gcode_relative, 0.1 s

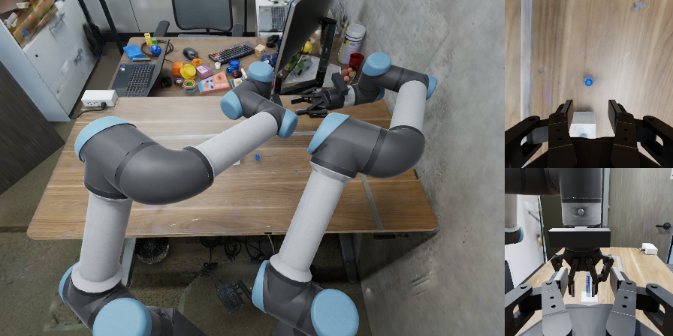R 665 -243 267, -14 99 -10, 99 14 0, 48. L 631 -102 152, -1 0 -100, -99 -14 1, 40. Camera -96 -37 985, 57 -4 -82, -4 -100 2

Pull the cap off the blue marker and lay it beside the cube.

T1 G91 G1 X0.0 Y0.0 Z0.0 A0.0 B0.0 C0.0 S47.7
T2 G91 G1 X0.3 Y0.3 Z0.2 A0.0 B0.0 C0.0 S40.4
